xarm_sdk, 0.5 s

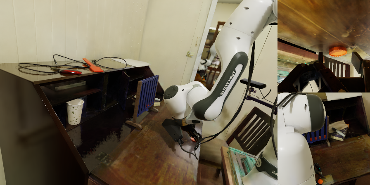R 268 -155 4, -46 -49 -74, 70 -71 4, 53. Camera 344 588 430, 33 -89 -33, -90 -39 16
arm.set_servo_cartesian([267.7, -155.2, 3.9, 177.0, 42.2, 42.6])
arm.set_gripper_position(512)

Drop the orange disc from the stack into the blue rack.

arm.set_servo_cartesian([268.5, -155.3, 4.0, 177.5, 42.2, 43.2])
arm.set_gripper_position(121)
